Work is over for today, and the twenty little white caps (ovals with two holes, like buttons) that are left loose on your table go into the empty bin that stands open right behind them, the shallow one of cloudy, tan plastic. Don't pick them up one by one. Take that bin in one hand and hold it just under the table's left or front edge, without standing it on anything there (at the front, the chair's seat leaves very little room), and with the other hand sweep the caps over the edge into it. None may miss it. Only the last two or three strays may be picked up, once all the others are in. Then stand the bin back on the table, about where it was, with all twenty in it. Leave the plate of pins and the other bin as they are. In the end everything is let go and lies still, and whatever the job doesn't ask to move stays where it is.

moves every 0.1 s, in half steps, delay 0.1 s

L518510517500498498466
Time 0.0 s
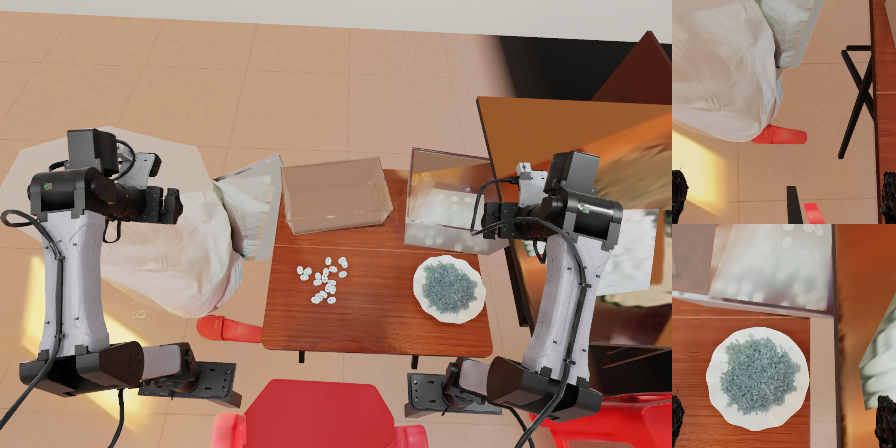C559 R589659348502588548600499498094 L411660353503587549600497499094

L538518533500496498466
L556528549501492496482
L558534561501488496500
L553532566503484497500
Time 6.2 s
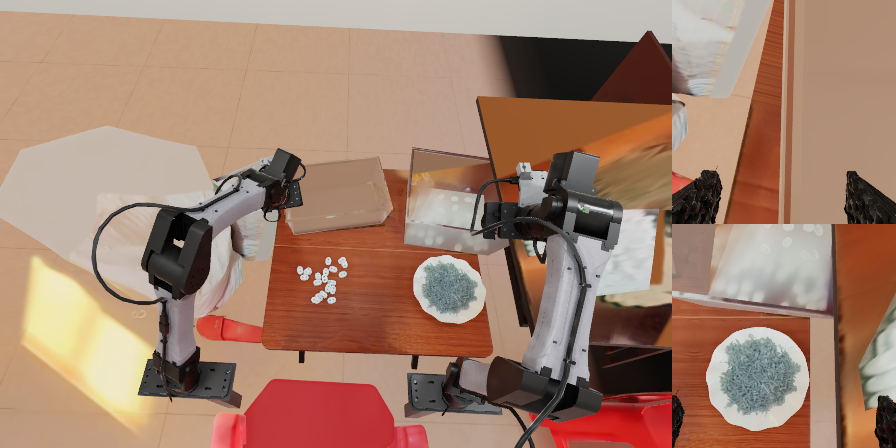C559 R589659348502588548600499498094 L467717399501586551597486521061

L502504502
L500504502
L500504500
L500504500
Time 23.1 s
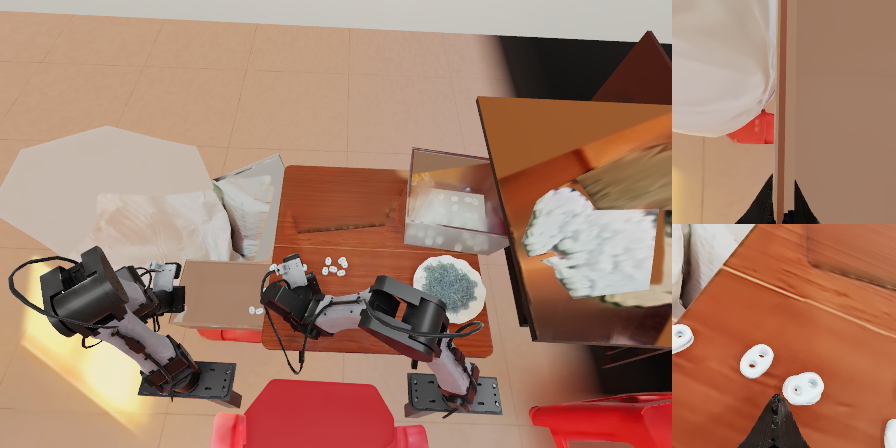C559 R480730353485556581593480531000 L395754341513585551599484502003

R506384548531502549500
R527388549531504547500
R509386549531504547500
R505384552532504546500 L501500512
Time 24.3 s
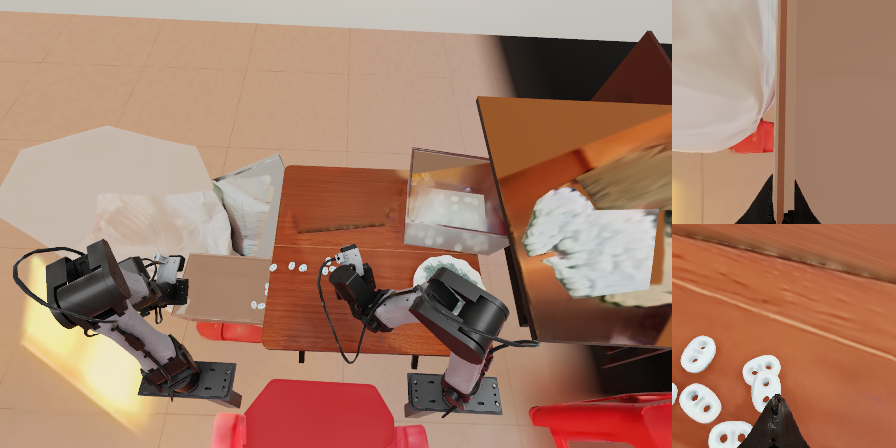C559 R514731359484559579595486529000 L396754347514585550599484499003

R505412560541500538500 L491500545498492500498
R504418556541500536500 L491500545500494500498
R492430557543502536500 L490500547500492502498
R469438556544500533500 L491500543500492500498
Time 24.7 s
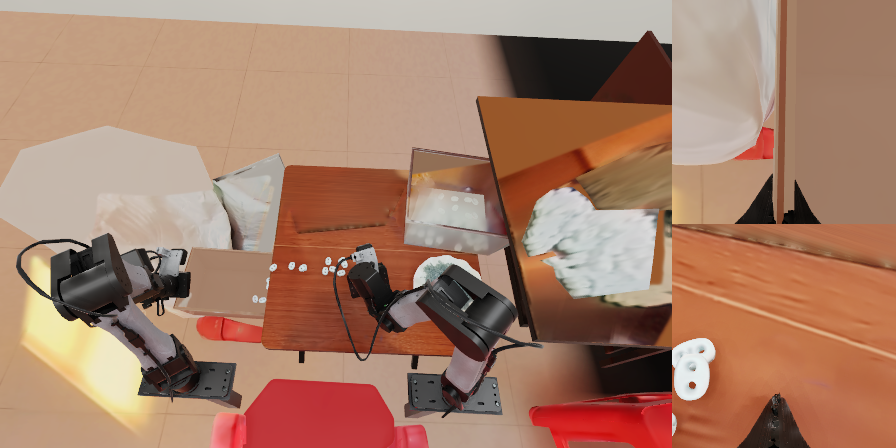C559 R522734361482559579595490529000 L396754352514586550599484499003

R466450552542500532500 L493500542500494500498
R473448547537502527500 L490498537502494500498
R479460537531502522500 L489500527500494502498
R482470530527502519500 L492502518500494502498
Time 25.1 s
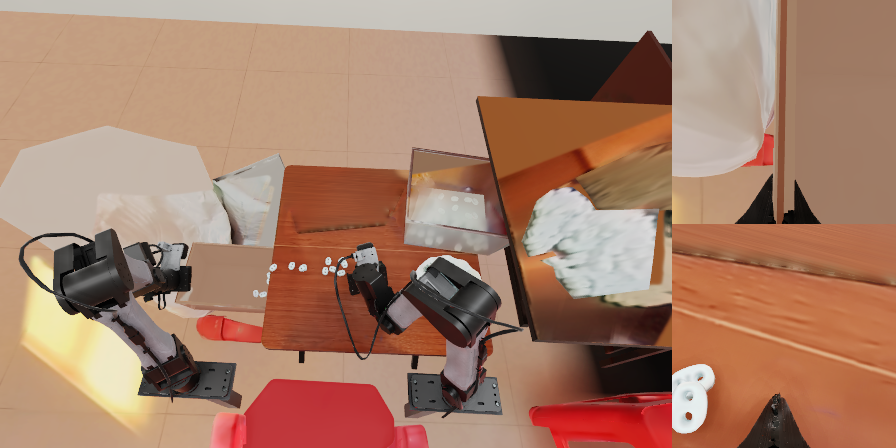C559 R520734364478551583595494529000 L396754356514586550599484500003

R484476528524504517500 L491502516
R487482523521504514500 L491500516
R490488519517504511500 L491500516
R491492516514502509500 L491498516
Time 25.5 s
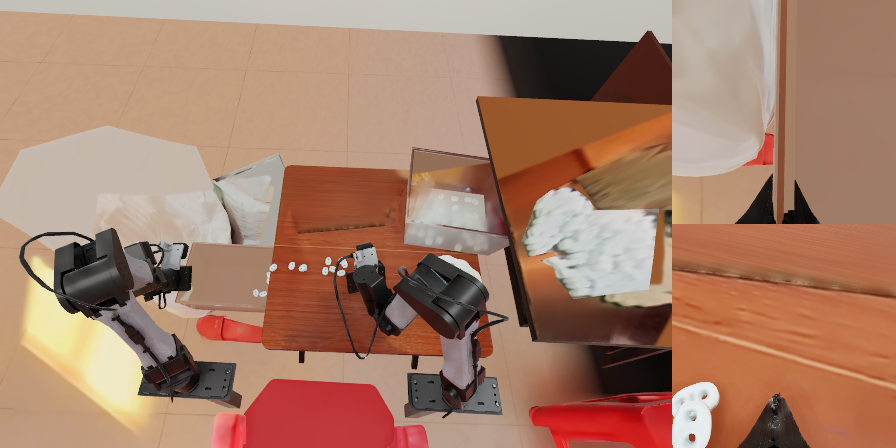C559 R518734365476546585596496529000 L396755356513586549599484500003

R491496514514502507500 L493498514
R493502514511502506500 L496498509
R494500511509502504500 L497498507
R496500509507502503500 L499498504
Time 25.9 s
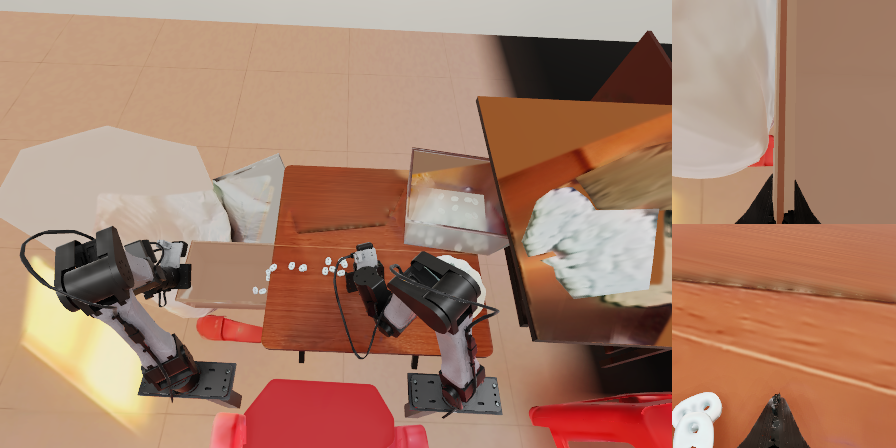C559 R518734366475542587596498528000 L396755357513586549599484502003

R496502509506502501500 L497496505
R496502509506502501500 L497496505
R498502509506502501500 L497498505
R498502509506502501500 L499498504
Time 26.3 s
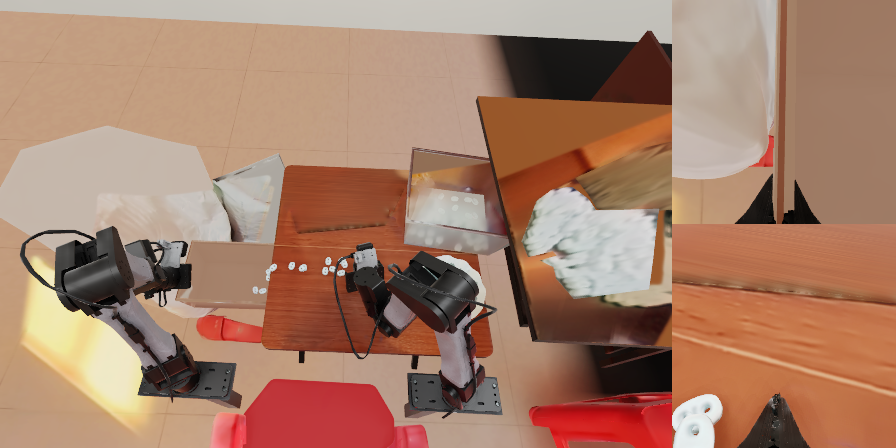C559 R518734366475542587596498528000 L396755357512586549599485502003

R497502507
R497502507
R497502507
R497502507
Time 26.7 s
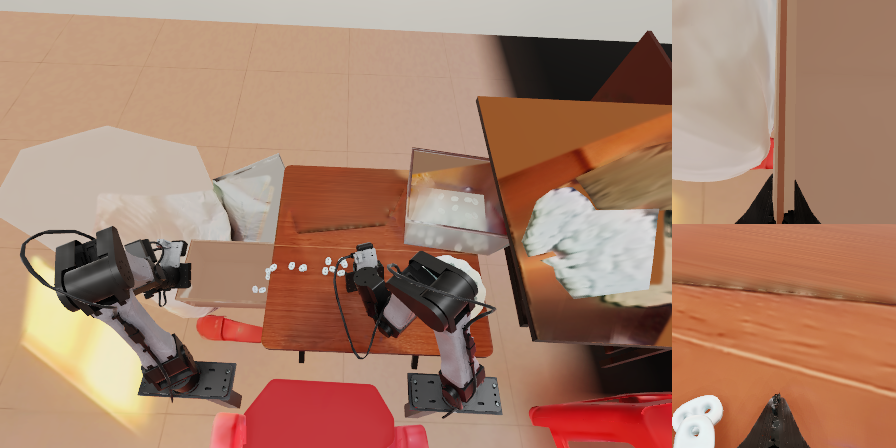C559 R517734367475541587596499528000 L396755358512586550599485502003

R497502507
R497502507
R497502507
R475500509
R454498512
R436496516
R423496513
R420496509
R420496507503504503500
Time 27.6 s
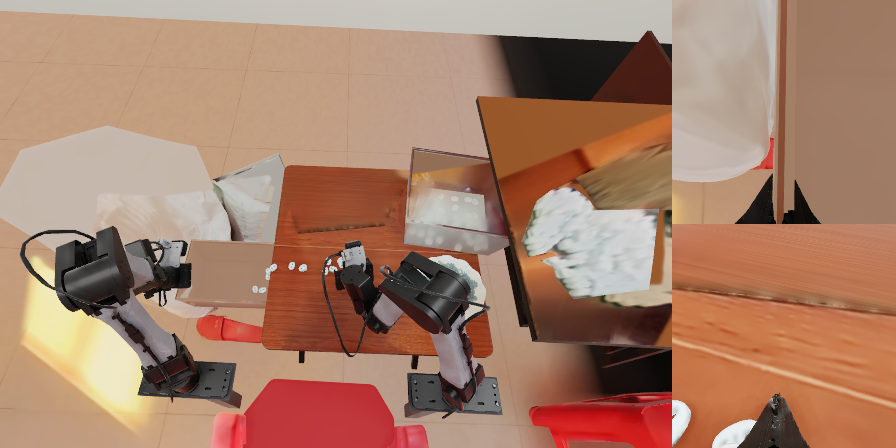C559 R509734368475542587596496529000 L396755358512586550599485502003

R420496507503504505500
R420496507505504505500
R420496507506504507500
R420496507506504507500
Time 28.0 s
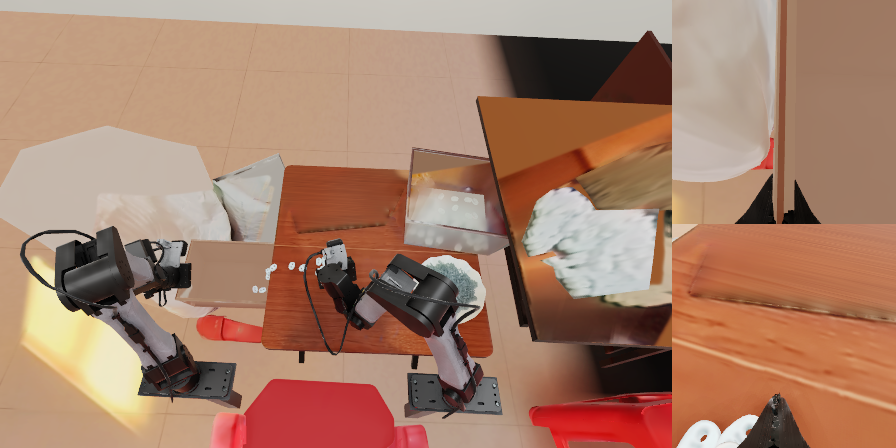C559 R498734369476542587596495529000 L396755358512586550599485502003

R417498506506504507500
R415496506506504507500
R415498504504504507500
R415498504504502507500
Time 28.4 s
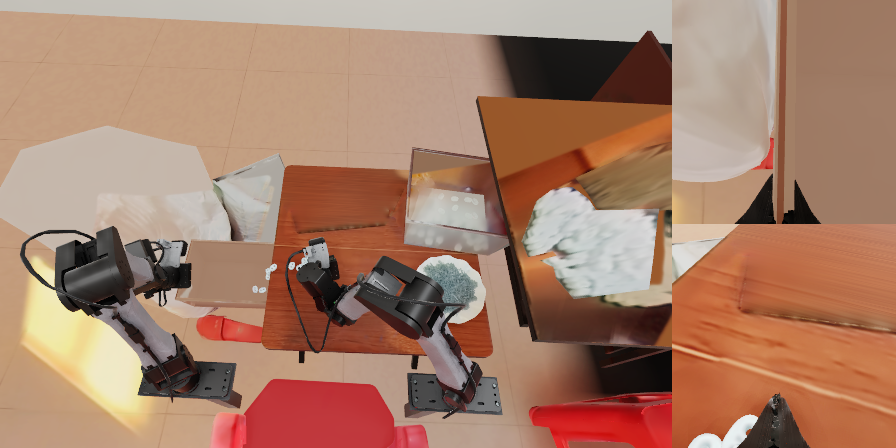C559 R485734370477542588596494528000 L396755358512586550599485502003

R415498502504502509500
R415498502506502509500
R413498503506502509500
R410498501506502509500
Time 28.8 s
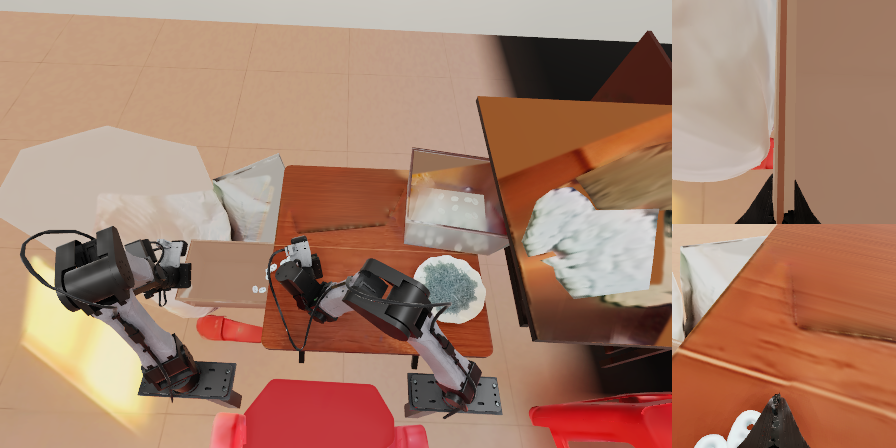C559 R476734371478543588596494528000 L396755358512586550599485502003

R410498501504502509500
R410498499504500511500
R412498499504500511500
R412498499504500511500
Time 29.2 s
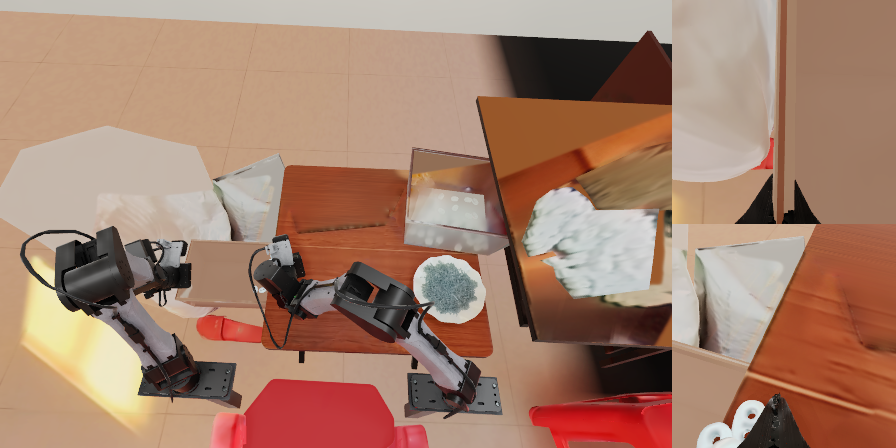C559 R464734372478543588596493527000 L396755358512586550599485502003

R424466498504500511500
R438434497506500511500
R462400496507502513500
R475362499512504520500
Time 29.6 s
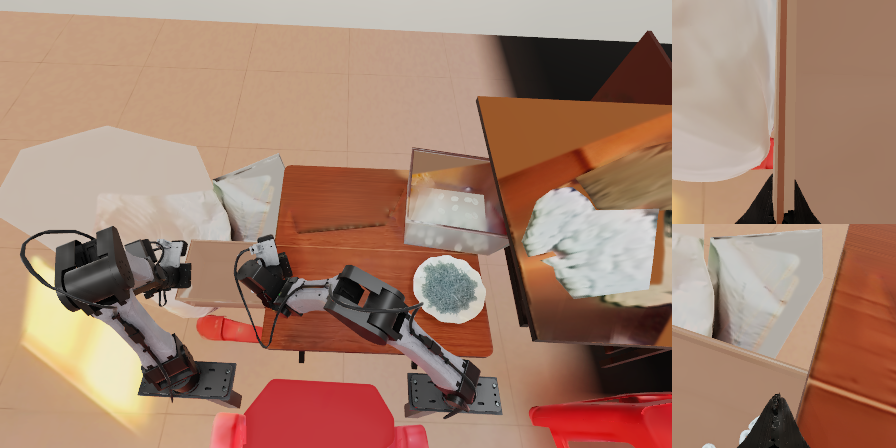C559 R457734370479548585595489530000 L396755358512586550599485502003

R502356491516506525500
R524354487519506531500
R539364483522506534500
R542380485522506536500
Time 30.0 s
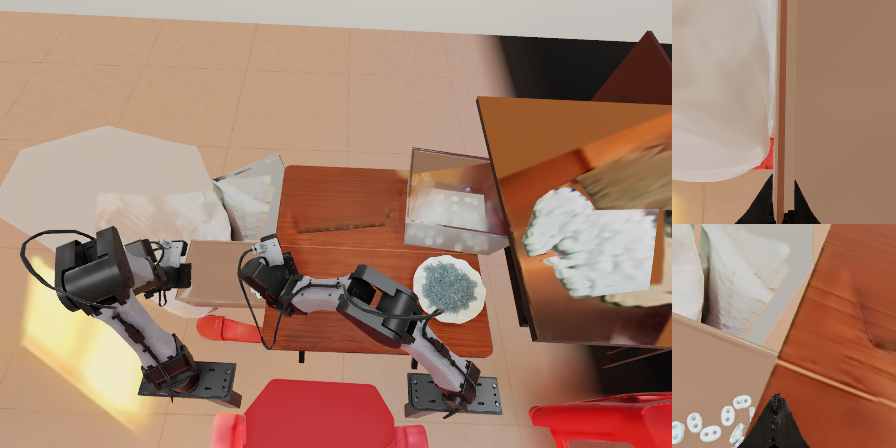C559 R464729366482553583594484531000 L396755358512586550599485502003

R539386490525506540500
R534384495528506545500
R504378507529506549500
R501372512531506551500
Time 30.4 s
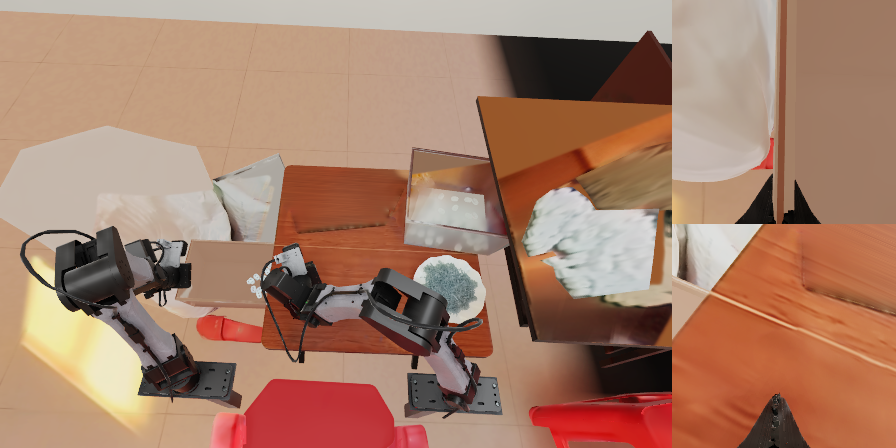C559 R481729358484557581592480532000 L396755358512586550599485502003

R507370513531506551500
R528376506531508549500
R508380517531508549500
R509378521531508549500
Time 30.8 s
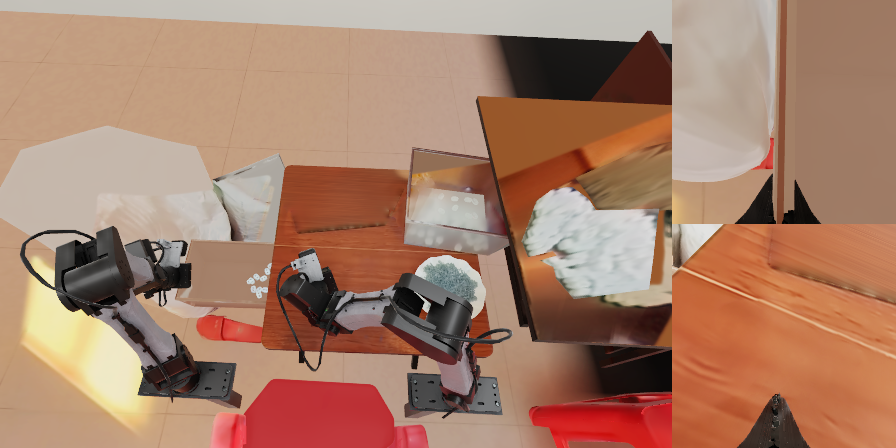C559 R489726354483557581593481533000 L396755358512586550599485502003

R514380519531508549500
R536380513530508545500
R513382522532506544500
R511382522528508543500
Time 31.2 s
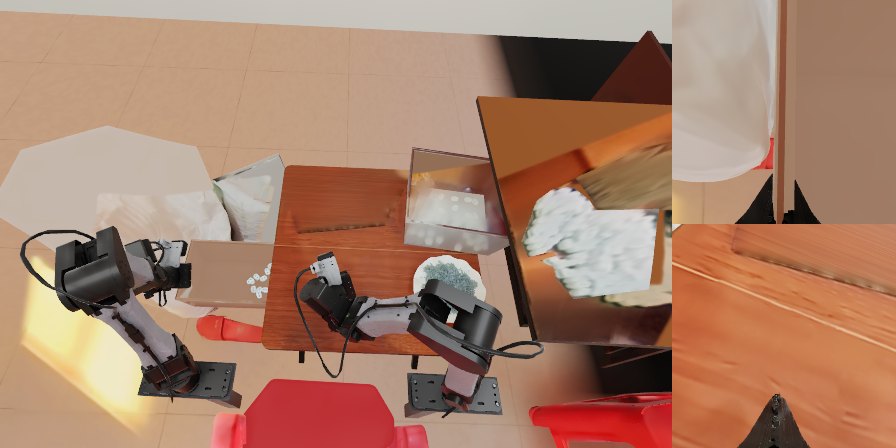C559 R501723350483556581594483531000 L396755358512586550599485502003

R517384521525510542500
R538386516521512539500
R525396519520510535500
R530406518517512531500
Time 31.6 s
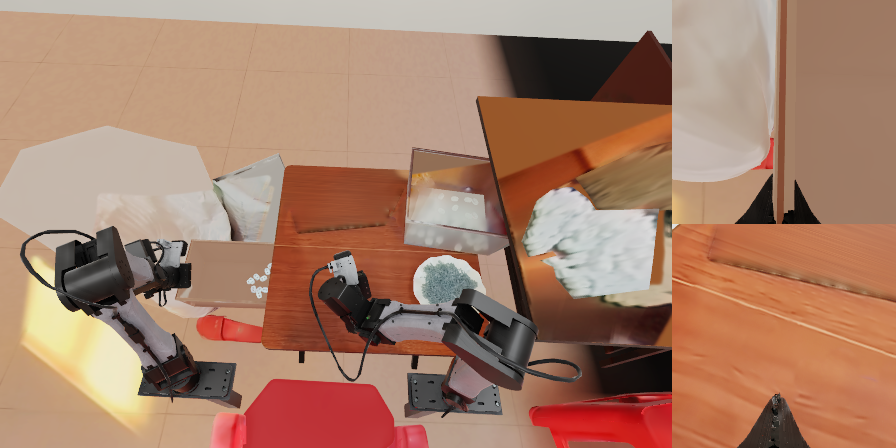C559 R510717349482556581595488529000 L396755358512586550599485502003

R538414514514512528500
R555414511512512526500
R534414517514512528500
R534416517514510526500
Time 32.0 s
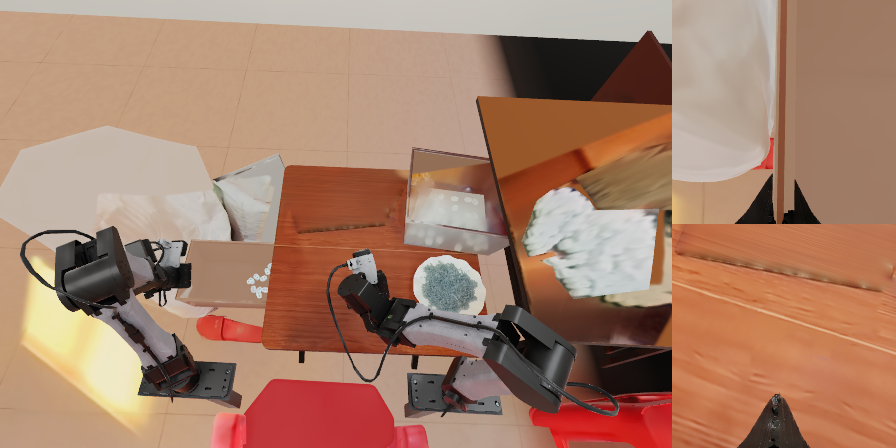C559 R519714347484559579596489527000 L396755358512586550599485502003

R540422516513510522500
R558418514511512522500
R535420519515510521500
R535422519514508519500
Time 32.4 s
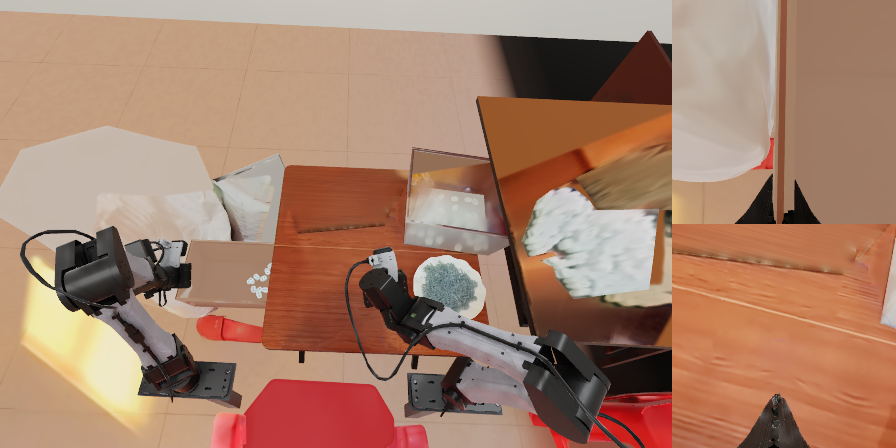C559 R530711345487563577597493523000 L396755358512586550599485502003

R538428516514506515500
R547422520516508515500
R537420521520506516500
R525428523519502514500
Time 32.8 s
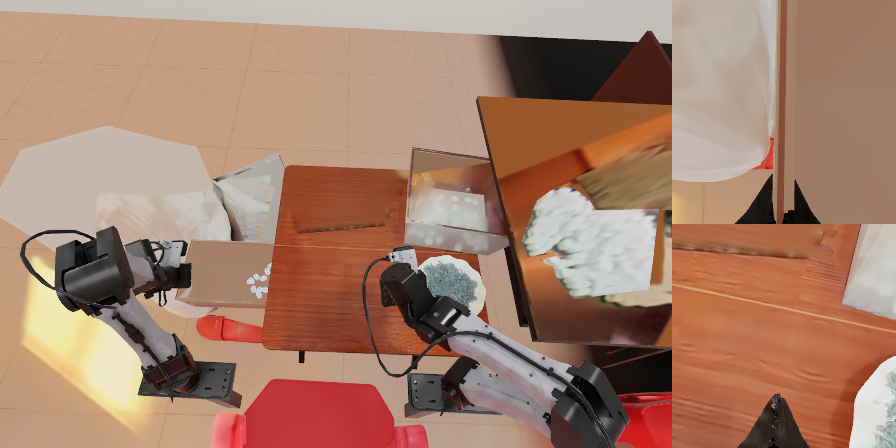C559 R540708343490568573598495519000 L396755358512586550599485502003

R518430525521502512500
R511426530523502513500
R503422534526502515500
R498418539530502516500
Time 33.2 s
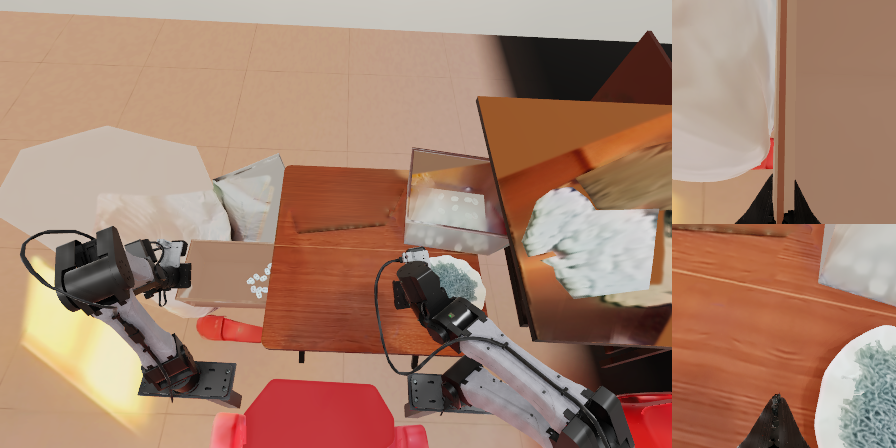C559 R547709341492572568598494518000 L396755358512586550599485502003

R495414542532502516500
R494410546534502515500
R496408548534502515500
R495406550536504517500
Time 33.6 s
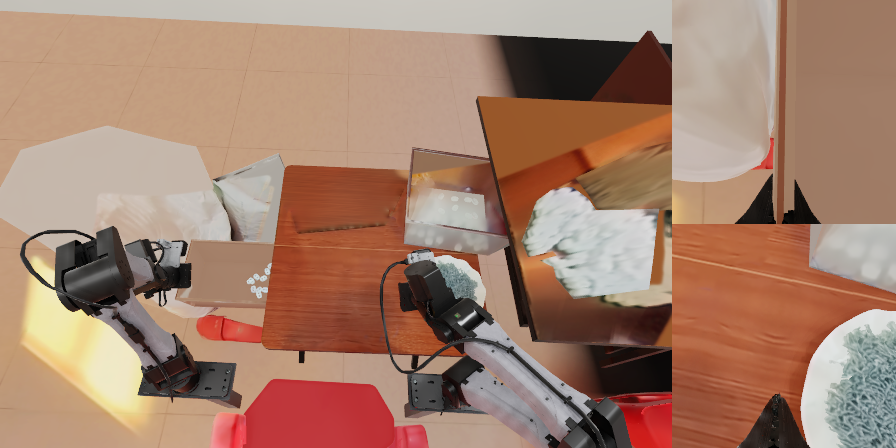C559 R551710339493576565598494518000 L396755358512586550599485502003

R487402554541502518500
R479400556541502518500
R478402558542502515500
R478402558542504515500
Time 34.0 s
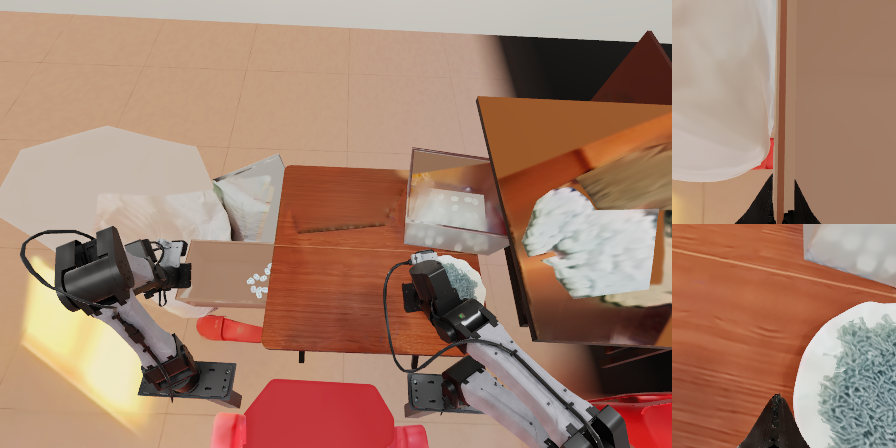C559 R552710338492577564598495518000 L396755358512586550599485502003

R478402560542504515500
R478402560543504517500
R482408557540504516500
R484422550538504514500
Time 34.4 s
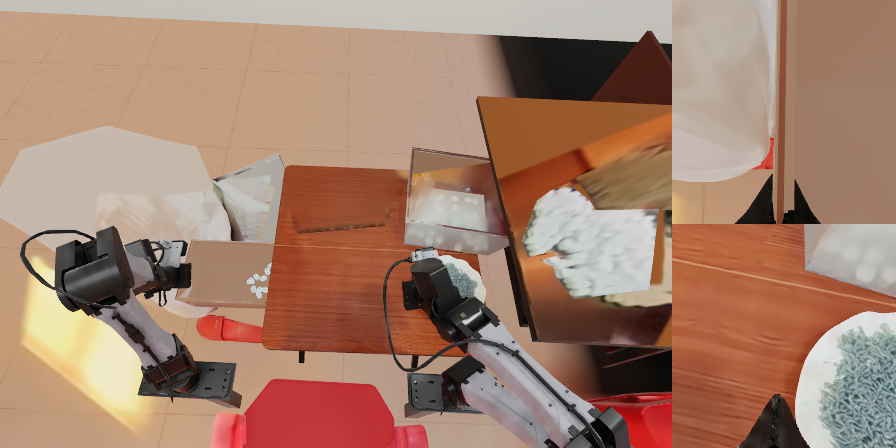C559 R551707339491574566598496518000 L396755358512586550599485502003

R485440544531504512500
R486454538525504511500
R486462532521502510500
R485468526517500511500
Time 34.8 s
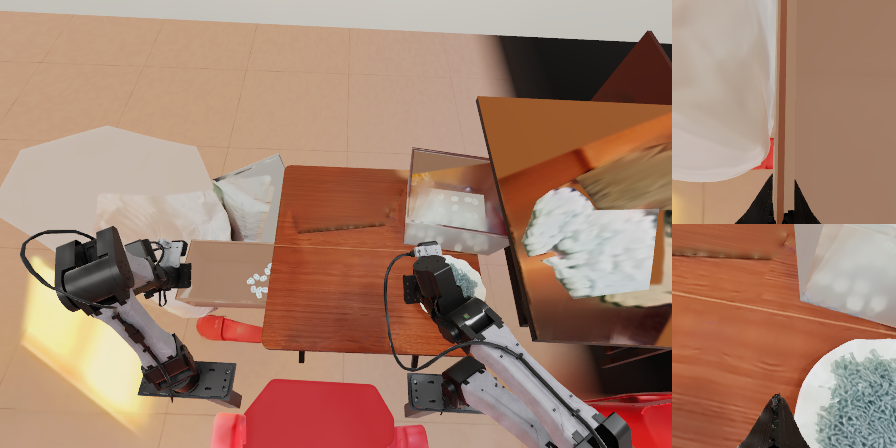C559 R551702342491568572599496516000 L396755358512586550599485502003

R488476519512500508500
R491484514510500506500
R493490508505500505500
R497498503
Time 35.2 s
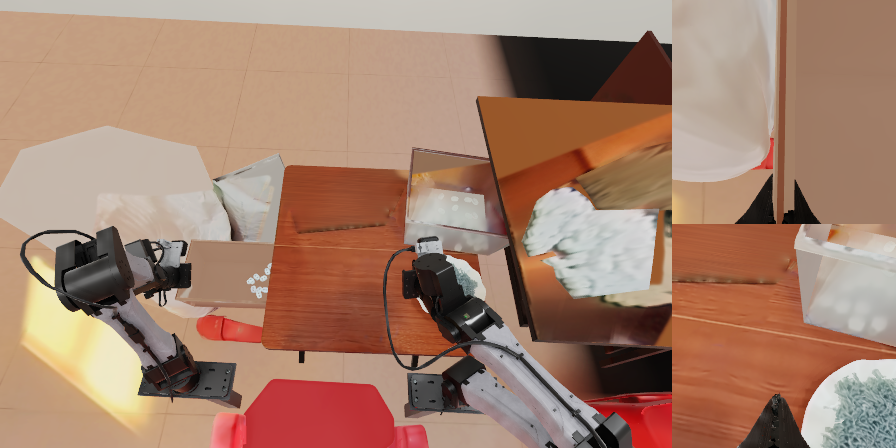C559 R549698345489563577599498516000 L396755358512586550599485502003

hold
R500504498
R500506498
R500506498
R500506498
R500504498
R500504498
R500504498
R500504498
R500504498498498498540 L479500486
R500504498498498498540 L458500474
